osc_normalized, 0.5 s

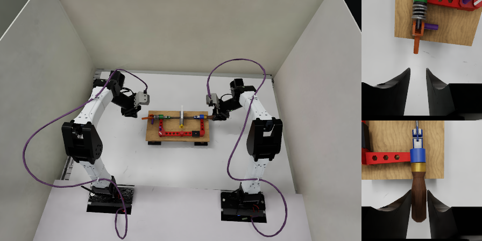R 394 -170 99, -2 71 -71, 100 2 -1, 26. L 368 221 144, 8 -54 -84, -99 -15 0, 27. Camera -108 -23 984, 47 2 -88, 5 -100 0

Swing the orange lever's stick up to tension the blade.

[0.000, 0.000, 0.000, 0.000, 0.000, 0.000, 0.68, -0.057, 0.047, -0.121, -0.208, 0.330, 0.744, 0.37]
